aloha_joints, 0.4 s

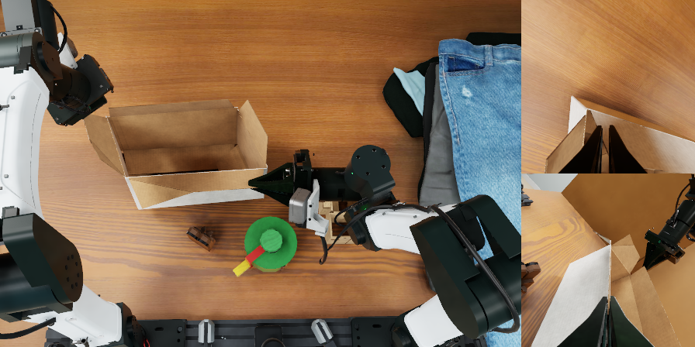R joints 24 100 26 72 -66 -50, 246 24 172, 1 100 -2, 65 1 76, 3. L joints 9 103 94 -65 10 -24, 395 289 184, 31 -13 -94, 50 -82 27, 6. Camera 29 35 866, 32 -3 -95, -1 -100 2
[0.163, 1.800, 1.645, -1.140, 0.177, -0.427, 0.07, 0.422, 1.743, 0.461, 1.254, -1.154, -0.879, 0.03]

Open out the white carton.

[0.162, 1.787, 1.618, -1.136, 0.173, -0.436, 0.00, 0.408, 1.697, 0.473, 1.292, -1.070, -0.822, 0.00]
